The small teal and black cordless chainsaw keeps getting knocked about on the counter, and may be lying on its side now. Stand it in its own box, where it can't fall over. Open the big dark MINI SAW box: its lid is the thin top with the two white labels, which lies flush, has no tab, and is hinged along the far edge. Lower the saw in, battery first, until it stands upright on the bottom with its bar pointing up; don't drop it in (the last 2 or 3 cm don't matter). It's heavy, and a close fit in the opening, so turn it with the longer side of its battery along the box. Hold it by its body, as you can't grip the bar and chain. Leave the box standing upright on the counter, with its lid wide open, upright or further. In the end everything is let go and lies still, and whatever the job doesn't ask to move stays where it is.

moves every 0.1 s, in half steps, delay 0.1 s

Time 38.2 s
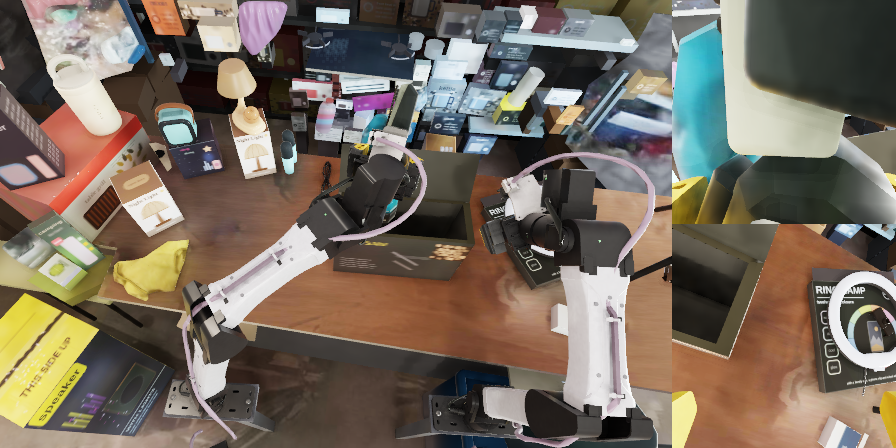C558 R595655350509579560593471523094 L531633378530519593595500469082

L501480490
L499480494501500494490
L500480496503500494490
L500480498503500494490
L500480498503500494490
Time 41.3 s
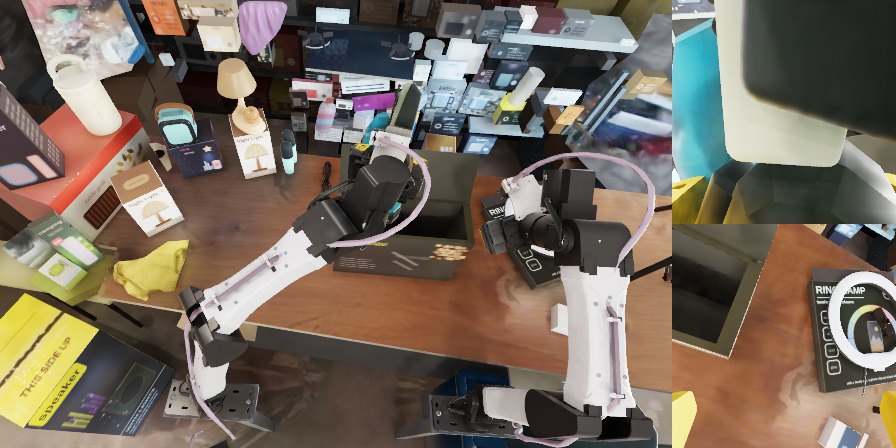C558 R595655350509579560593471523094 L530627372530518593595499469082

L514514503
L516514503
L516514503
L516518501
L514524501
L512530501
L510536501
L508550499495502507490
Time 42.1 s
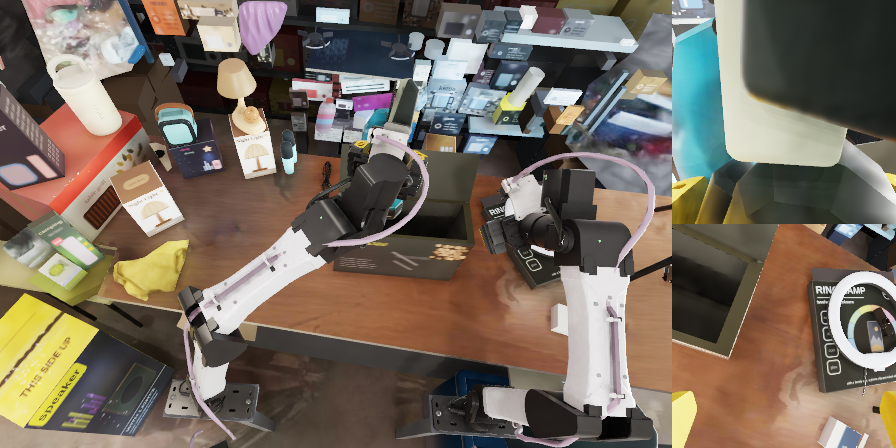C558 R595655350509579560593471523094 L530626373531516594595497469082

L504554498493502507490
L499546494494502505490
L493528491
L491516489
L487510487
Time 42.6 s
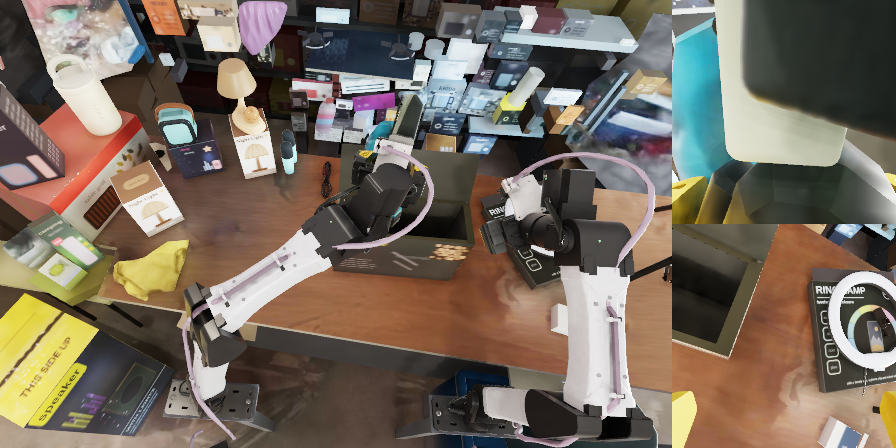C558 R595655350509579560593471523094 L533635374531519593595499469082

L487516487
L489520489
L489524491
L491528493494500503490
L494534497494500503490
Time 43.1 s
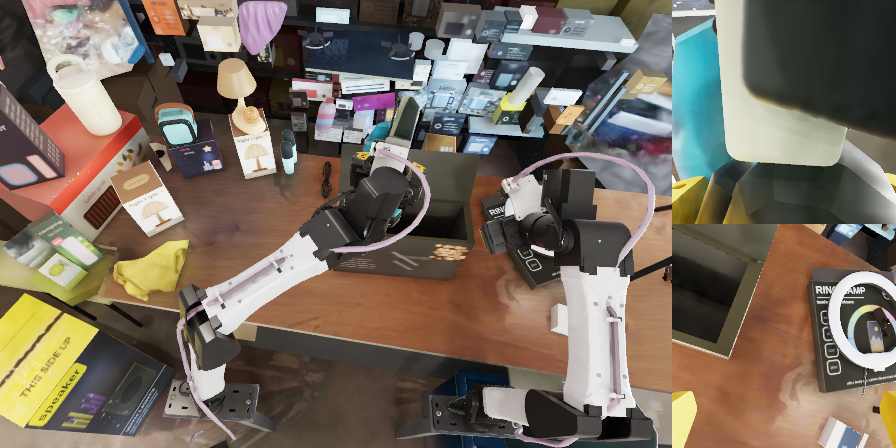C558 R595655350509579560593471523094 L532635374531518593595498469082

L494534497494500503490
L494540501492502505490
L496544502488502505490
L500548504488502505490
L500548504488502505490
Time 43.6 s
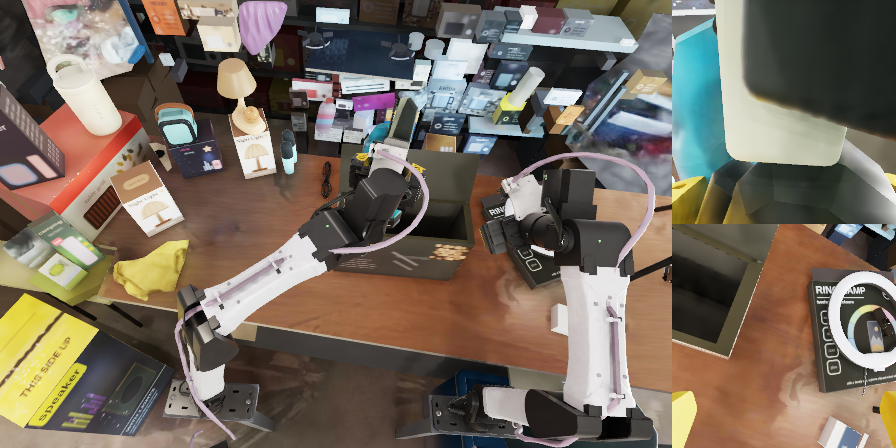C558 R595655350509579560593471523094 L532636373531518593595497469082

L501548508488502505490
L501550510488500505490
L501554512486500505490
L503550512488500505490
L507546509490500505490
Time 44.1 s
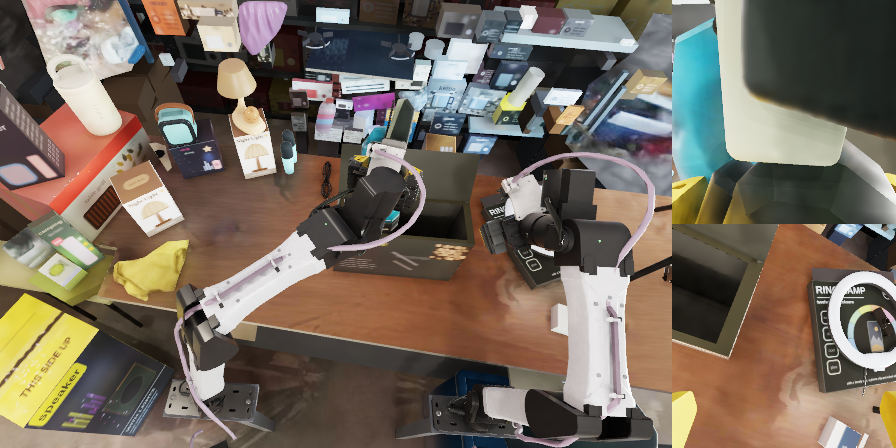C558 R595655350509579560593471523094 L531638374532522592595497468082

L509542507492500505490
L509542507492500505490
L509542507492500505490
L509542507492500505490
L509540507492500505490
L509540507495500507490
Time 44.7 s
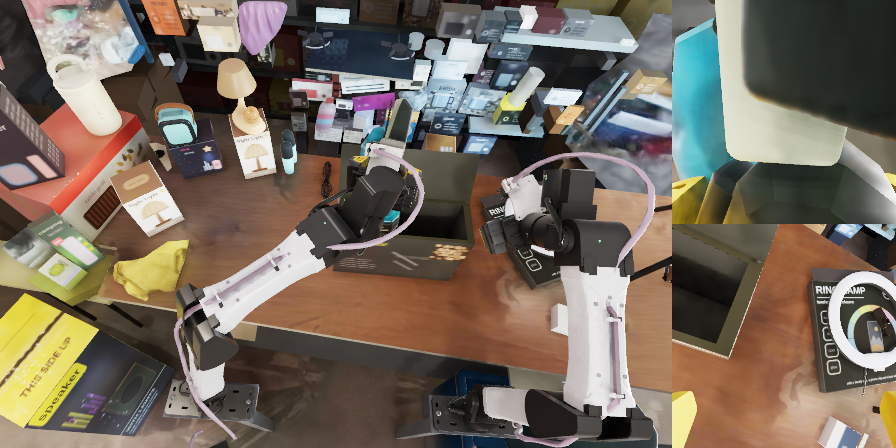C558 R595655350509579560593471523094 L531639374532523592595495468082

L507536507495500507490
L507530505497500506490
L504516504
L502506502
hold
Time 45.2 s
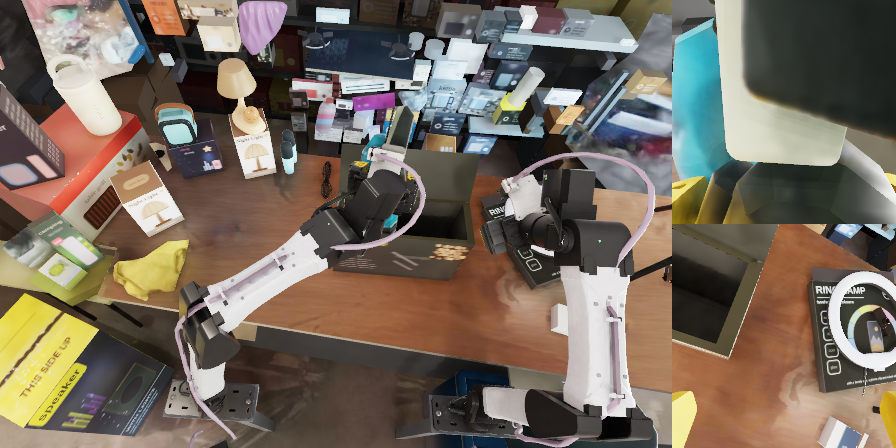C558 R595655350509579560593471523094 L531644375532527591595497468082

L500496500
L500496500
L504522498496498502490
L510548495492496505490
L510578499487494507490
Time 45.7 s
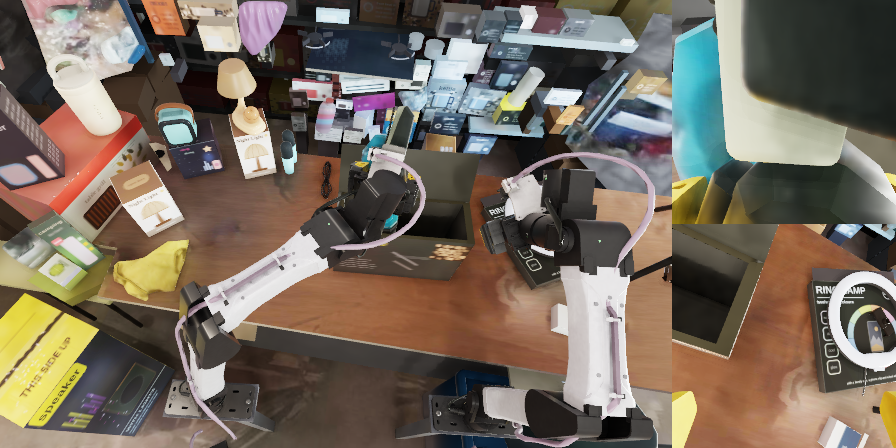C558 R595655350509579560593471523094 L531645375532527591595497468082

L508596503483492510490
L506578501487492509490
L502576502487492509490
L498578500487490507490
L496566496489492507490
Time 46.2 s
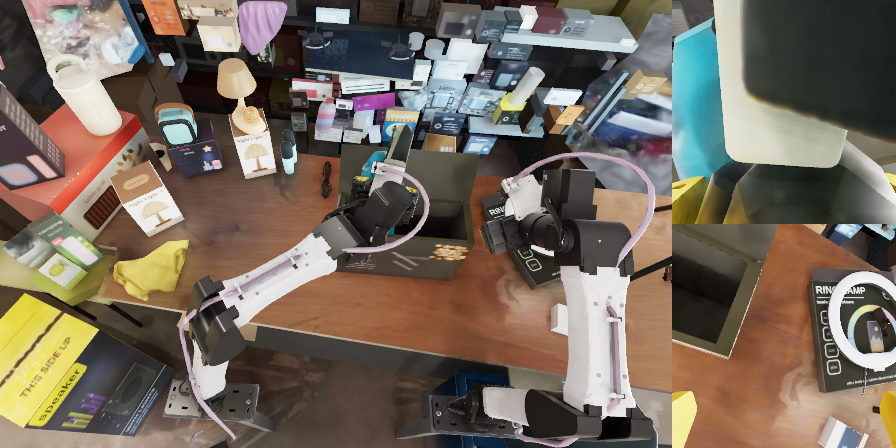C558 R595655350509579560593471523094 L533658376527535590596499471082

L499586492487492509490
L501602488483494512490
L503610484483494512490
L505608484483496512490
L504588482485498511490
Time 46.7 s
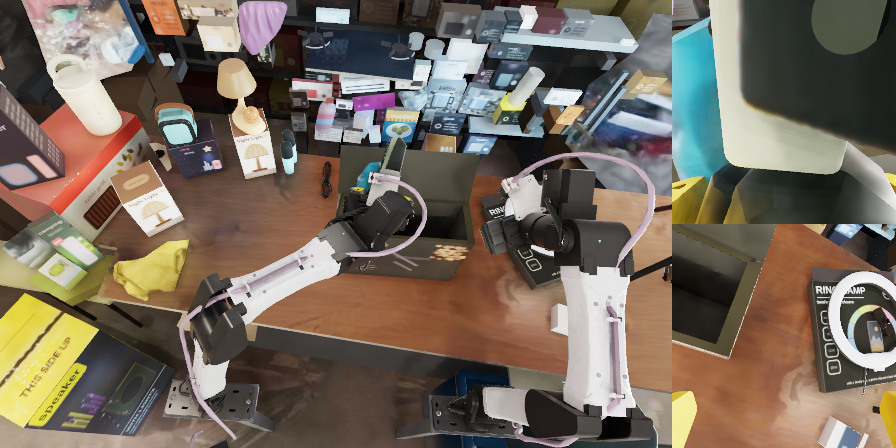C558 R595655350509579560593471523094 L531669377522539589597499476082

L506578481487500509490
L506572479489500507490
L504578480489500509490
L504572482487502509490
L503572484487502509490
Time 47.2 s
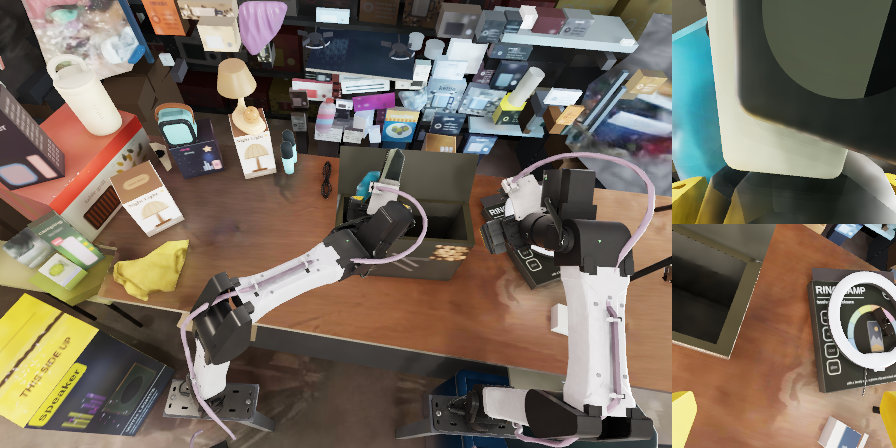C558 R595655350509579560593471523094 L531675377520540589598500478082

L503574484485502509490
L503580484485504509490
L503582486485504509490
L501584486483504510490
L501582486483504510490
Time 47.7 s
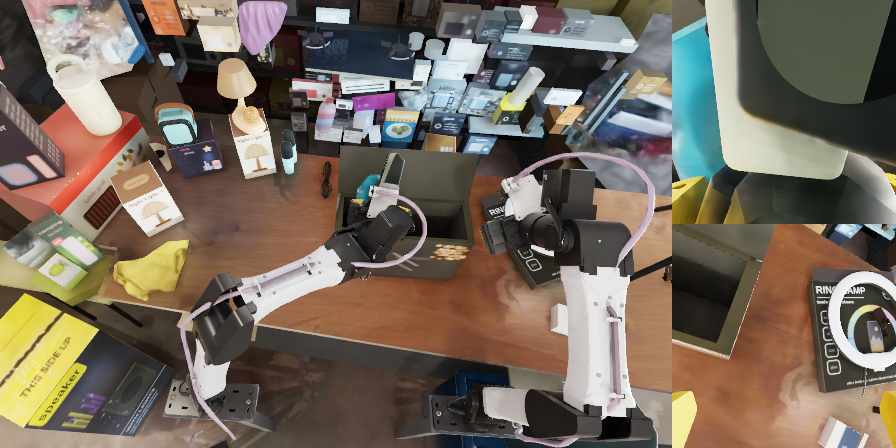C558 R595655350509579560593471523094 L532678376520539590598500479082

L501578486483504510490
L501576486483504510490
L501574486483504510490
L501574486483504510490
L501572486483504510490
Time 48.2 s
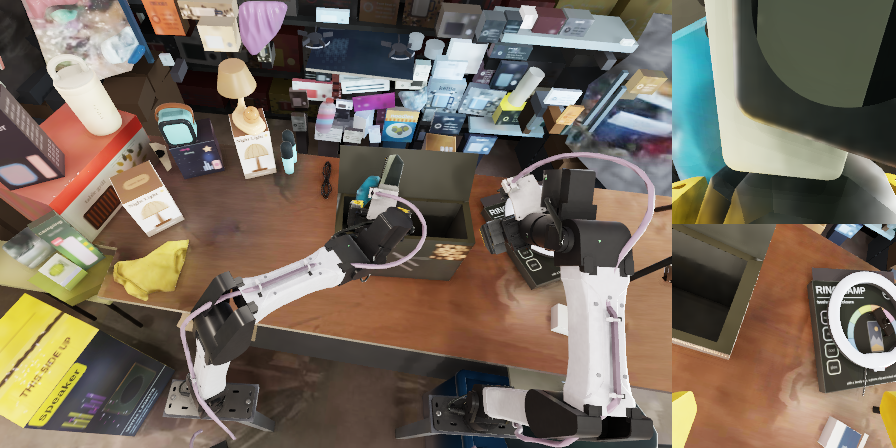C558 R595655350509579560593471523094 L532679376520539590598500479082

L501572486483504512490
L501568486483504510490
L501562488485504509490
L503548492489504509490
L506530497492504505490
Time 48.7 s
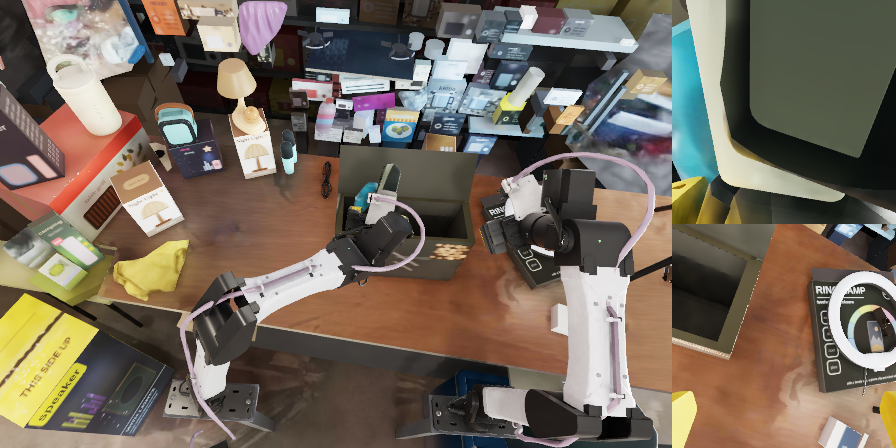C558 R595655350509579560593471523094 L531683375519543588598500479082

L506528499495504507490
L506526499495504507490
L506524499497504506490
L506524499497504506490
L504516500497504506514
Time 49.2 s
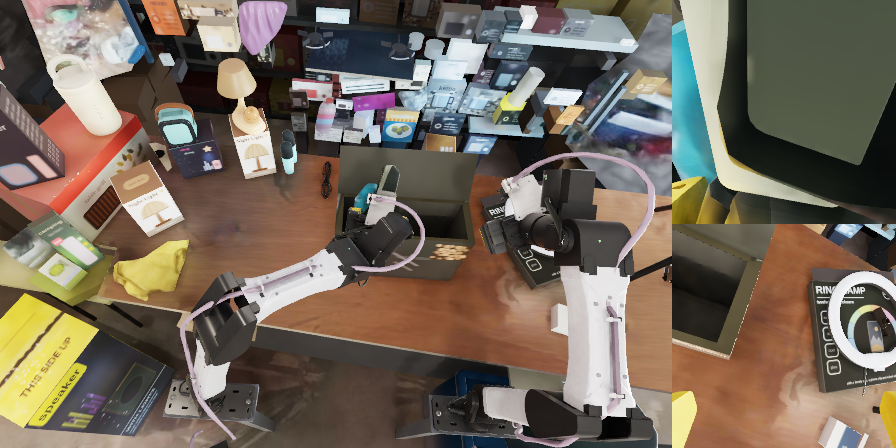C558 R595655350509579560593471523094 L531684374519544588598500480082

L502508502497504506513
L502508502497504506511
L502504502499504508500
L499492486499504508500
L495482470499504508500
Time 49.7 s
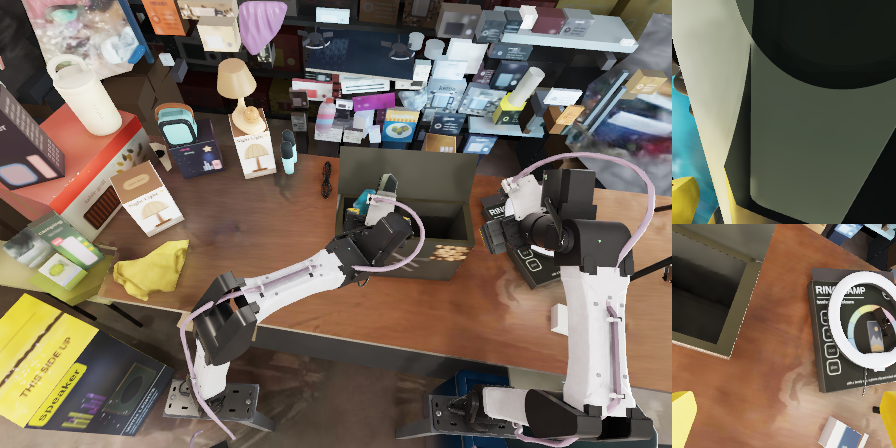C558 R595655350509579560593471523094 L531684374519545587598498479093

L490470459501502508500
L491460449503504508500
L478450438507502505500
L460444433508500503500
L458456452508496503500
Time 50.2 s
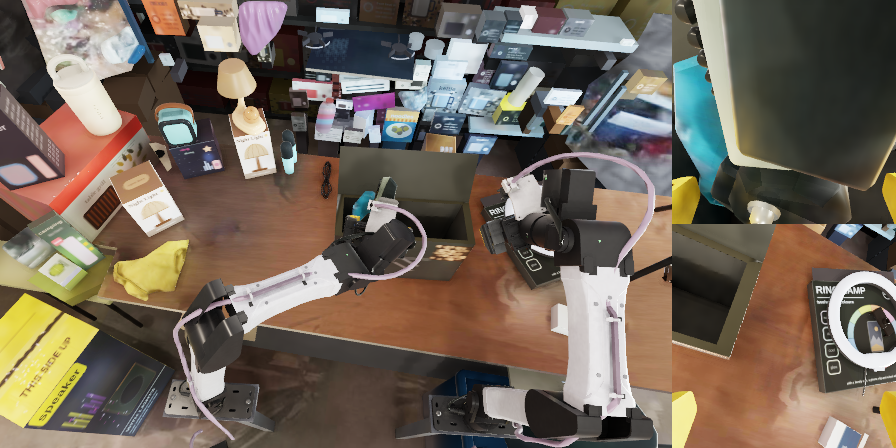C558 R595655350509579560593471523094 L530681365522549585597499475093

L448464454507494505500
L440478455505494508500
L435482451505494510500
L453476466508496505500
L457478472508496505500
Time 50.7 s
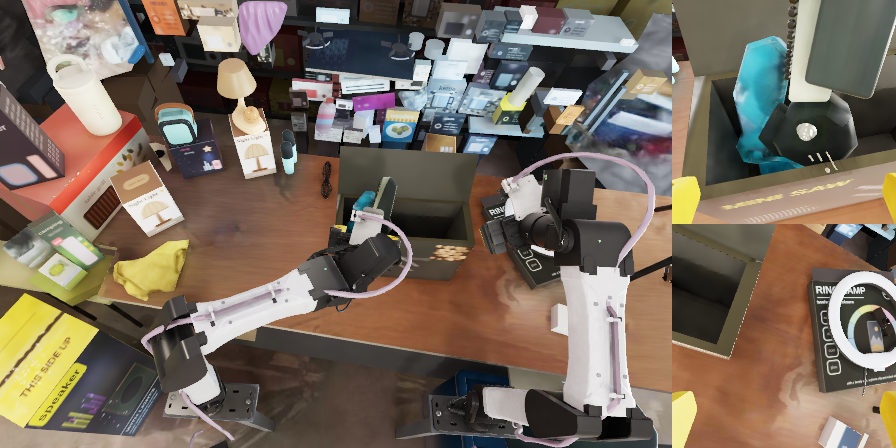C558 R595655350509579560593471523094 L521674354523548585597497475093

L460488473507496509500
L462490473507496509500
L466488477507496509500
L468488481507496509500
L471490485507494509500
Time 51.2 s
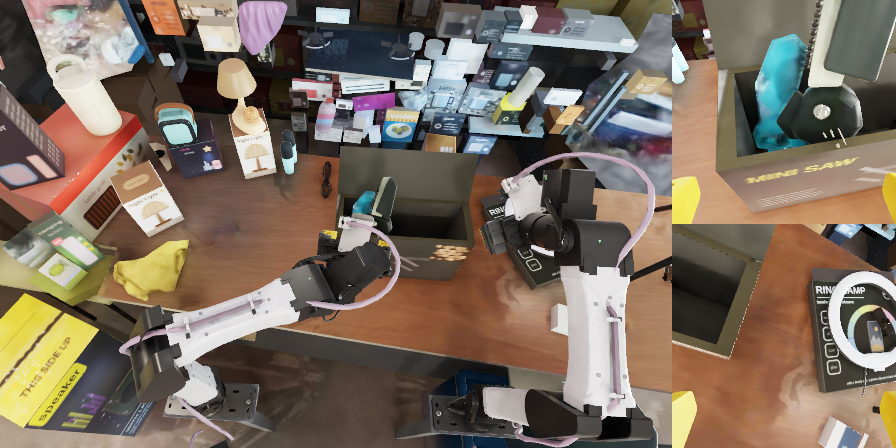C558 R595655350509579560593471523094 L516672350523548585597497475093

L473492484507496509500
L473494486507496509500
L473494486507496509500
L475494488507496509500
L479496492507496509500
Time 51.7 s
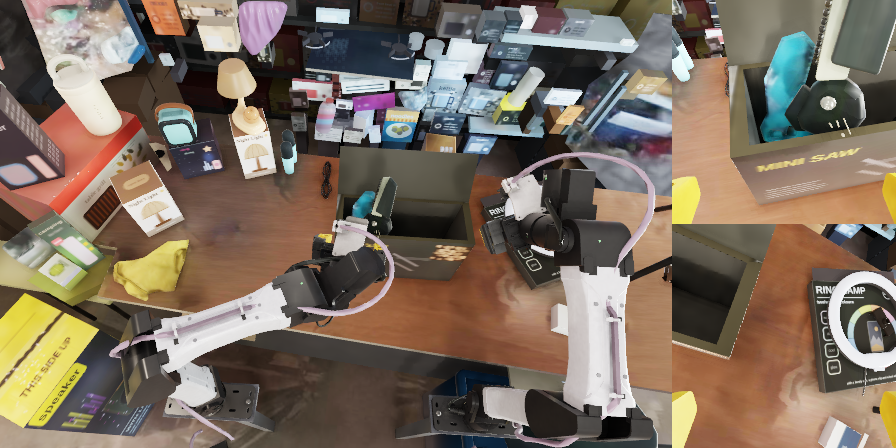C558 R595655350509579560593471523094 L513671347523547585597497476093

L482498496507496509500
L484498497505496512500
L484498497505496512500
L486496499507496509500
L490492499509496507500
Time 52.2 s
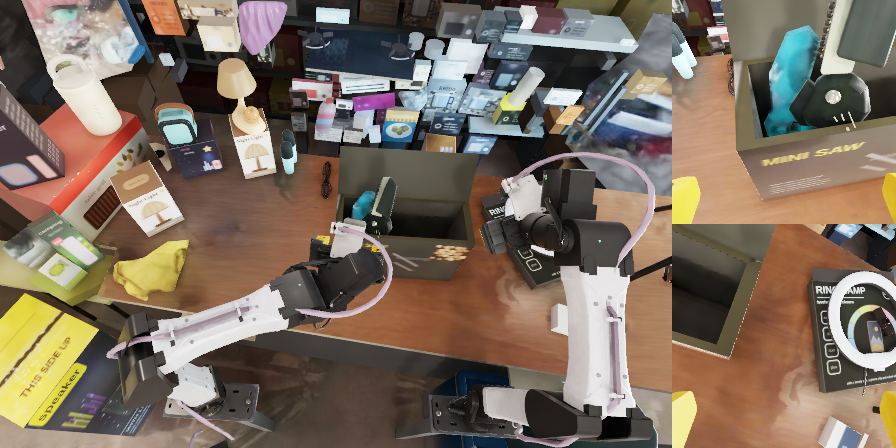C558 R595655350509579560593471523094 L512671346522548585597498476093

L490494499507498507500
L492496501505500506500
L494498501
hold
hold
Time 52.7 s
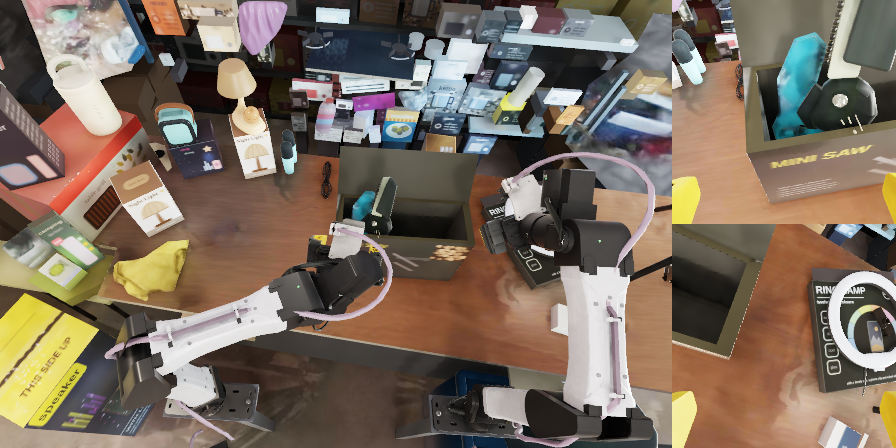C558 R595655350509579560593471523094 L511670346519546587597501477093

hold
hold
hold
hold
hold
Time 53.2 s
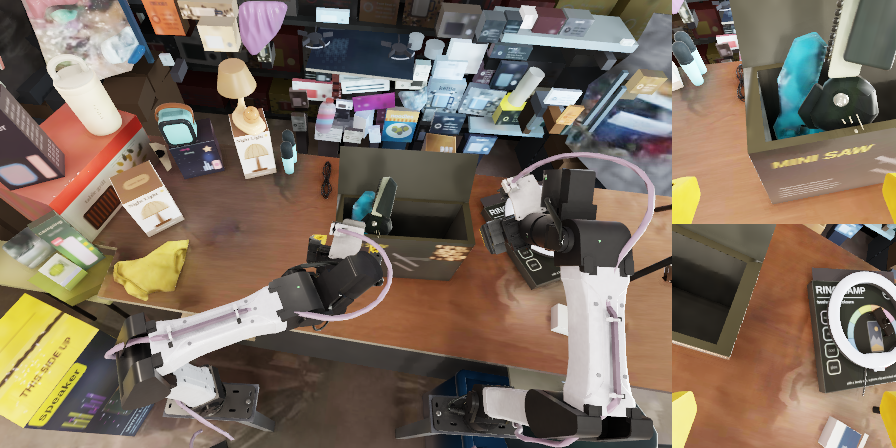C558 R595655350509579560593471523094 L511670346519546587597502477093

hold
hold
hold
hold
hold
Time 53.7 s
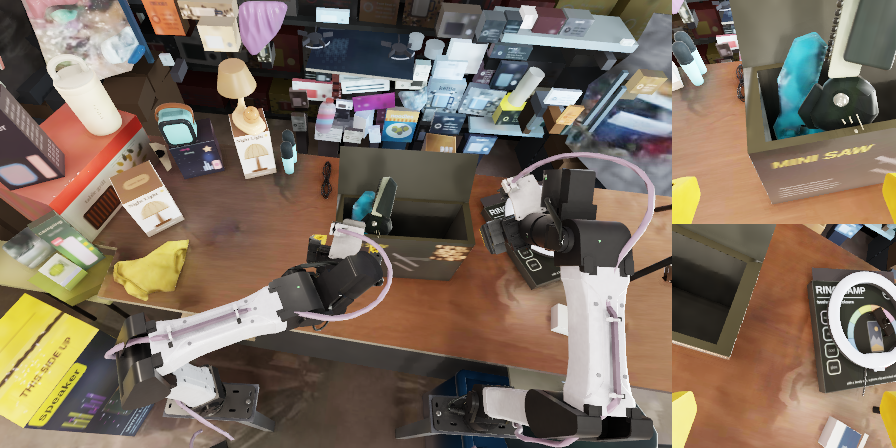C558 R595655350509579560593471523094 L511670346519546587597502477093

hold
hold
hold
hold
hold
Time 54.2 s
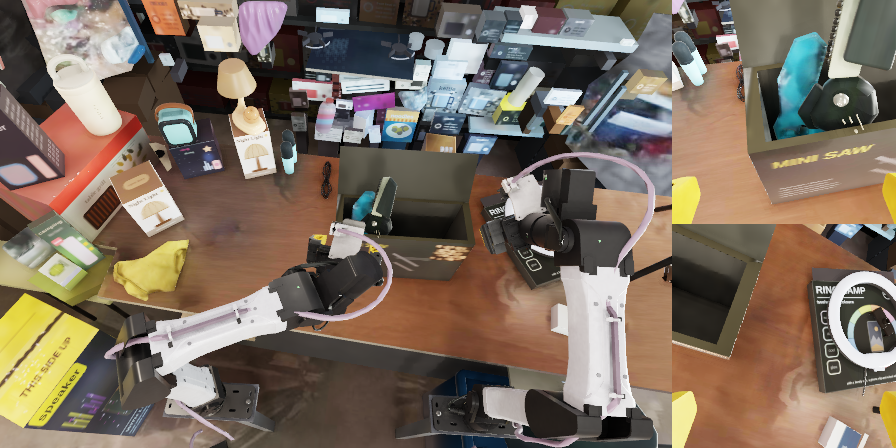C558 R595655350509579560593471523094 L511670346519546587597502477093

done
